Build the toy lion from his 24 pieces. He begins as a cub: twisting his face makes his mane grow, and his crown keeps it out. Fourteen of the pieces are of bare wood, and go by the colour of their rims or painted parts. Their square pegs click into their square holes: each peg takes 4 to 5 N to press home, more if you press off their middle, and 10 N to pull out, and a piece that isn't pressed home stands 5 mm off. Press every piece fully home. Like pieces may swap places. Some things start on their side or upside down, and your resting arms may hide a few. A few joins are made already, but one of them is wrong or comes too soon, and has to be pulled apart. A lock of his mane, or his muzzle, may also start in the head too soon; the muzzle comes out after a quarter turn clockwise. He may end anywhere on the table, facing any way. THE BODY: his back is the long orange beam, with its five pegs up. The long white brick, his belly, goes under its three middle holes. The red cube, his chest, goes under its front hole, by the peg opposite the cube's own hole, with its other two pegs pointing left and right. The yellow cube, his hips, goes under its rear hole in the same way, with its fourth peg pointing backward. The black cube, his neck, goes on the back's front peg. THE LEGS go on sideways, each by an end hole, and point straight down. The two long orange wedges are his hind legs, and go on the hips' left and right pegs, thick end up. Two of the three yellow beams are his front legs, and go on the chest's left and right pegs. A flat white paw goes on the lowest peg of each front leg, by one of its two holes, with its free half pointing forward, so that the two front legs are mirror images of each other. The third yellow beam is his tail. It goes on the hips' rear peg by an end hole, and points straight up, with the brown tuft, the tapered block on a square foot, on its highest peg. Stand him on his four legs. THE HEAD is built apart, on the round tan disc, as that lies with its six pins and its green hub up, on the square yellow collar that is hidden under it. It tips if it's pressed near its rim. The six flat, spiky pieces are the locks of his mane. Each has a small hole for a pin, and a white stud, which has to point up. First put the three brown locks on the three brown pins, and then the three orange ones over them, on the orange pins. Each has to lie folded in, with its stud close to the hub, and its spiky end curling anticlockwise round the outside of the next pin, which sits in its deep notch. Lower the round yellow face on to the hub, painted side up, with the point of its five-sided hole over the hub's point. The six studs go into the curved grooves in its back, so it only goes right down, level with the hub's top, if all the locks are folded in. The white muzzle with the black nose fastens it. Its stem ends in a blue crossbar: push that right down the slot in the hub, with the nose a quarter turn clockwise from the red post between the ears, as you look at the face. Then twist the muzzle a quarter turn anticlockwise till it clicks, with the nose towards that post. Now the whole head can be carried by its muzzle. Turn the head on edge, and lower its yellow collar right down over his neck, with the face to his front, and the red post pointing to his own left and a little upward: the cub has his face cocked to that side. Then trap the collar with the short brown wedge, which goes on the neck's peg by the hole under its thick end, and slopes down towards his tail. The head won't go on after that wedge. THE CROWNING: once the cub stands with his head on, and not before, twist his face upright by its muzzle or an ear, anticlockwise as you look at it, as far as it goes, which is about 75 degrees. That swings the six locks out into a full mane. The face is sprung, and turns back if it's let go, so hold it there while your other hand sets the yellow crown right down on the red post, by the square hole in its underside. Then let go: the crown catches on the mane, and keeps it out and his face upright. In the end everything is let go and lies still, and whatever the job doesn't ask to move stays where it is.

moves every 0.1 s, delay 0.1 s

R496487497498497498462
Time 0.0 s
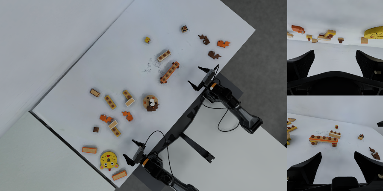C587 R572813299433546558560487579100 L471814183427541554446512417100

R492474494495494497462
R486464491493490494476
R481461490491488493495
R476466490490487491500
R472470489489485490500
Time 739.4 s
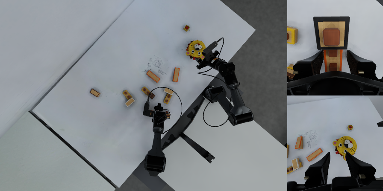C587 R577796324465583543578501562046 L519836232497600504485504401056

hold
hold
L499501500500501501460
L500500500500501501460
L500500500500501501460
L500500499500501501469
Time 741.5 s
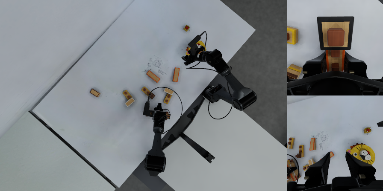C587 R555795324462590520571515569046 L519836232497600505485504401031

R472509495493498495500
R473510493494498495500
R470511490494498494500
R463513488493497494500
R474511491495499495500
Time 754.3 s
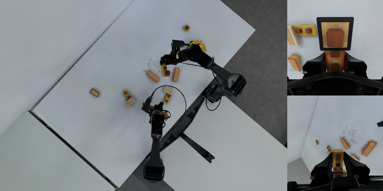C587 R524778310444582490582557503031 L514818242499596527450523416031

R525468485488516514490 L487461523518517506490
R524469483489515515490 L487460522518517507490
R523470482489515515490 L487459521518517508490
R522472481489515515490 L487458519518516509490
R521473480488514515490 L487456518518516510490
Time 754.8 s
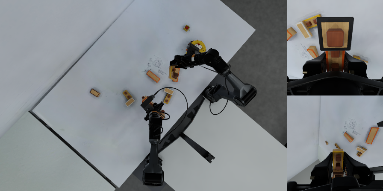C587 R535769306430571493571567478031 L510808249500591542431530434031

R517480474488511512490 L487455518518516511490
R514487468489507508490 L486454517518515512490
R509499461489501500490 L485461516518514512490
R506507457490496494490 L484468516517512512490
R504509465493494493490 L487476514514509510490
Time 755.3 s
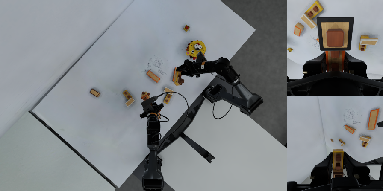C587 R541764296423564492561568459031 L505797254499582557414528457031

R507512465495494490490 L487487514512508511490
R509514462496493489490 L485494515513508512490
R509513466496494490490 L486495515512506510490
R511513468498494489490 L486497516514508512490
R513513468499494488490 L486499518515509514490
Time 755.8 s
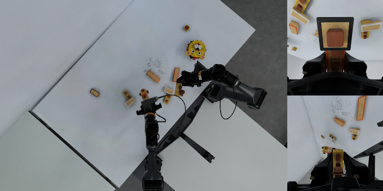C587 R543771282435573481574556461031 L500797259495575566406519471031

R511508477500496492490 L488502518515512515490
R507503489500499496490 L490502517515513516490
R504499495 L493502515515514515490
R503498496 L496502513515514515490
R502498497 L500501511515515514490
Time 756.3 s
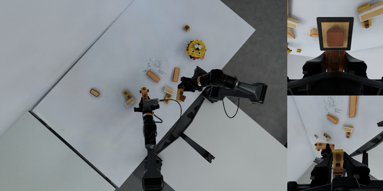C587 R546774275442579479579549464031 L497802264494564576401503490031

R502498497 L503500509515516514490
R502498497 L507499506515517513490
R502498497 L509499504516517512490
R502498497 L513498501516517511490
R502498497 L516498498516517510490
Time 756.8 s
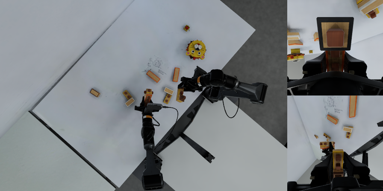C587 R546774275442579479579549464031 L499806265503553585402485513031

R502498497 L518496495516517509490
R501499498 L521495493516518508490
R487500494499497498490 L521493491515516506490
R473501489498496496490 L521492491514515505490
R474498491498497497490 L514490495511509502490
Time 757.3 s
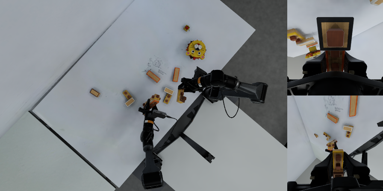C587 R545773273443579478580549466031 L509809261519541589410471533031

R469502489498498496490 L507489500509505501490
R465505486499497496490 L501488503506501499490
R466503485499497497490 L498489504505500499490
R469504485499498497490 L498490504505500499490
R474505487 L498489504505500499490
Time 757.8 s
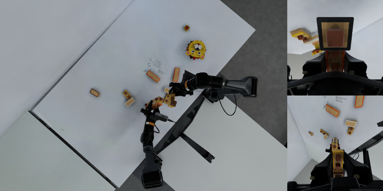C587 R533777267452583473586540469031 L512809260525538589413467538031

R477505489500499499490 L498489504505500499490
R480504491 L498490503504499499490
R484501494500500500490 L498490503504499498490
R487502496 L498490504504499498490
R489503497 L497489504504499498490
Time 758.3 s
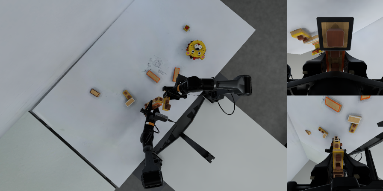C587 R527780263455585472588537470031 L512809260525537589414467538031

R489504498500501500490 L498489504504499498490
R490506498 L498489504504499498490
R490507498 L498489504504499498490
R490506498500502500490 L497489504504499498490
R492505499 L497489504504499498490
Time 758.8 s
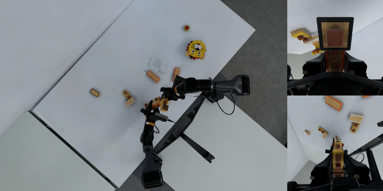C587 R524782262455585472588537470031 L512809260525538589414467538031

R495504500 L497489504504499498490
R496502500 L498489504505499498490
R496502500 L498489504505499498490
R497502500 L498489504505499499490
R497502500 L497489504504498499490
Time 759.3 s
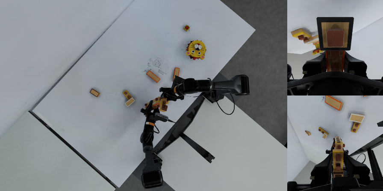C587 R523783262455585473588536469031 L512809260525537589414467538031

R497502500 L496489504504498498490
R497502500 L496489504504498498490
R497502500 L497489504504498498490
R497502500 L497490504504498498490
R498501500 L497490504504498498490
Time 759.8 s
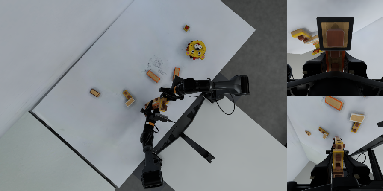C587 R523783262455585473588537469031 L512809260525537589414466538031

L497489504504498498490
L497490504504499498490
L497490504504499498490
L497489504504498498490
L498489504504499498490
L497490504504499498490
L497490504504498498490
L497489504504499498490
L497489504504499498490
L497490504504498498490
L497489504504498498490
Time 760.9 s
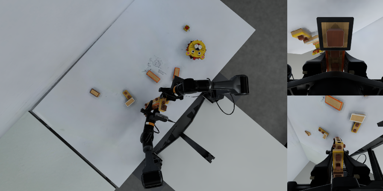C587 R523783262455585473588536469031 L512809260525537589414466538031

L497489504504498498490
L497489504504498498490
L497489504504498498490
L497490504504498498490
L497490504504498498490
L497490504504499499490
L498490504503499499490
L498490504503499499490
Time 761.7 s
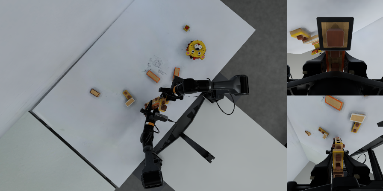C587 R523783262455585473588536469031 L512809260524537590413467537031

L498491504503499499490
L498490504504499499490
L498490504504499499490
L498490504504499499490
L498490504504499499490
L498490504504500499490
L499491504503500499490
L499493503
L499494503
L499494502
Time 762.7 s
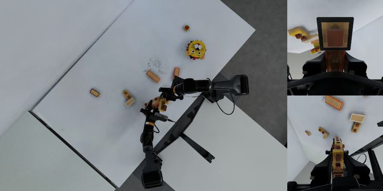C587 R523783262455585473588536469031 L512808260524536590413467537031

L499494502
L499495502
L499495502
L500494502
L500495502
L500495502
L499495502
L499495502
L499495502
L499495502
L499494502
L500495502
L500495502
L500495502
L500495501
L500496501
L500496501
R499503500 L500496501
R498505501499501500490 L499496501
R497507501 L499496501
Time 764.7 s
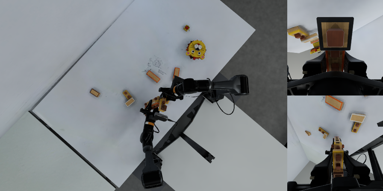C587 R522783262455585473588537469031 L511807261524535590413467536031

R498509501498502499490 L500496501
R499511500498502499490 L500496501
R500512500498502499490 L500496501
R500510499 L500497501
R500507499 L500497501
